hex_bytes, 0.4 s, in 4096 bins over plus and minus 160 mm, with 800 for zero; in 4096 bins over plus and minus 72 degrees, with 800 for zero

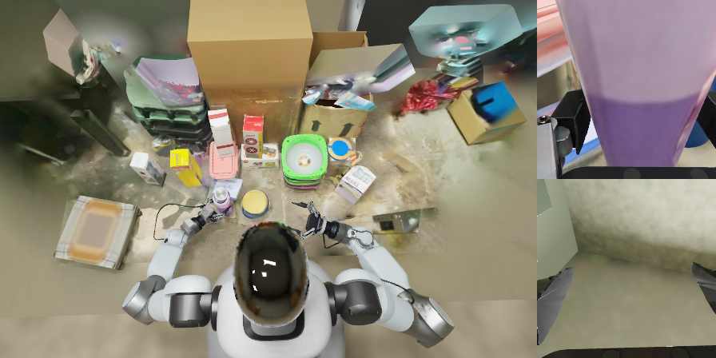R 55 1124 280, -92 -30 26, -28 3 -96, 91. L -233 1448 430, 66 30 69, 70 7 -71, 69. Camera 1609, -2 94 35, 100 2 0

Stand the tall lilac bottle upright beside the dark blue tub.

8008008008008008000007797FF8208018037FEB05
